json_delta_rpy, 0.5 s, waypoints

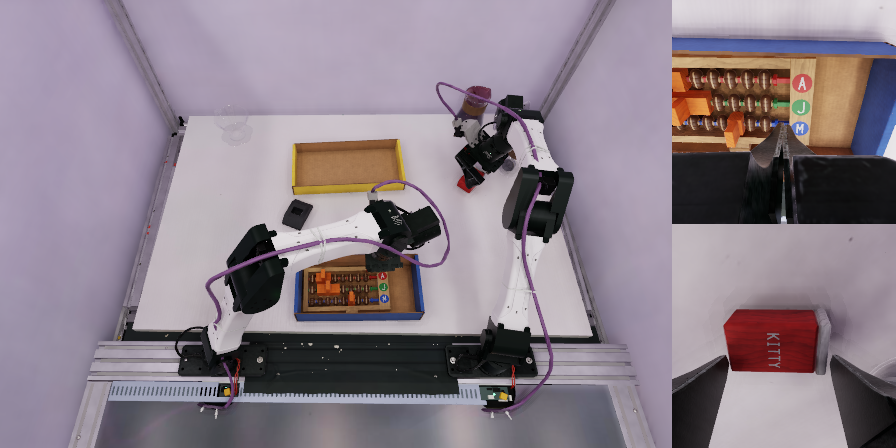R 501 -349 41, 24 31 -92, 73 -68 -4, 80. L 194 -54 101, 37 4 -93, 4 -100 -2, 0. Camera -179 25 966, 49 2 -87, 1 -100 -2

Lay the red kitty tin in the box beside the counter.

{"right": {"position": {"x": -0.2, "y": 1.0, "z": 4.9}, "rotation": {"roll": -0.1, "pitch": -0.7, "yaw": 0.1}, "grip": 0.96}, "left": {"position": {"x": 45.8, "y": 51.5, "z": 16.6}, "rotation": {"roll": 0.1, "pitch": 0.3, "yaw": -7.6}, "grip": 0.88}}
